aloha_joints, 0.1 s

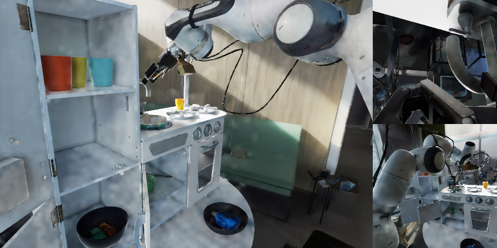R joints -14 33 11 -69 28 137 -50, 864 -28 600, 62 34 -71, -47 88 1, 65. Camera 56 490 677, 71 -66 -26, -67 -74 4
[-0.247, 0.573, 0.195, -1.200, 0.485, 2.399, -0.879, 0.74]

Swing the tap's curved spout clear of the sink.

[-0.236, 0.668, 0.194, -1.061, 0.462, 2.361, -0.865, 0.75]
